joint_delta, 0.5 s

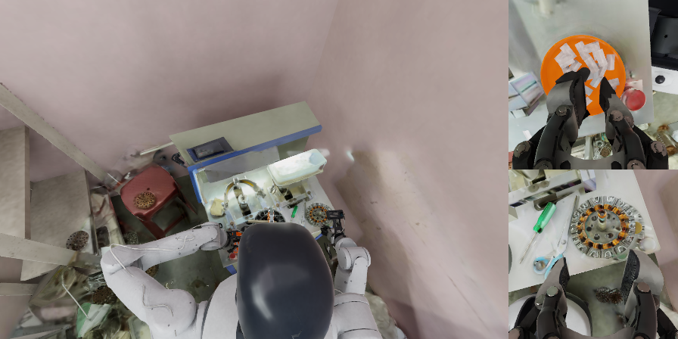R joints -104 -82 113 -134 -64 -14 68, 366 -324 126, 73 10 -67, 10 -99 -5, 62. L joints 27 -34 1 -118 38 -15 -49, 278 116 35, 5 -37 -93, -99 -14 1, 10. Camera 71 47 1184, 48 -1 -88, 1 -100 2

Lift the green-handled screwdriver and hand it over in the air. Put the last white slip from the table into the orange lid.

R671374275640212809611464 L418472487585403461316507
